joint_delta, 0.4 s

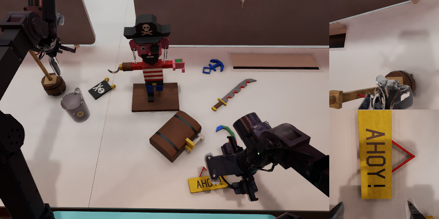R joints 24 67 44 -60 -15 -75, 160 -186 65, -4 28 -96, 99 17 1, 59. L joints 0 115 116 -51 -29 13, 520 388 215, 52 49 -70, 11 -85 -51, 4. Camera -21 -14 690, 54 2 -84, 2 -100 -1

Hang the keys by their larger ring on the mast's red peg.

R500499496498510503501 L500500500500500500496
